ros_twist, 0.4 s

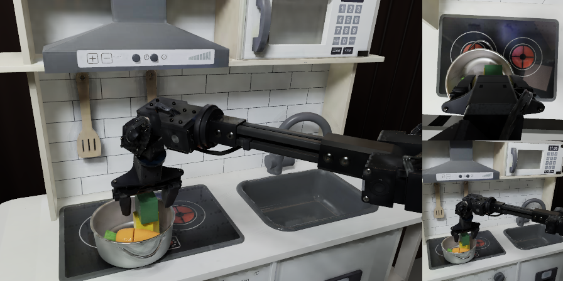R 331 179 73, 35 -1 -94, -1 -100 1, 51. Camera -101 287 351, 83 -40 -38, -42 -91 4

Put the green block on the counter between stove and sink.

twist: {linear: {x: 0.000, y: 0.000, z: 0.000}, angular: {x: 0.00, y: 0.00, z: 0.00}}
gripper: {position: 0.009}
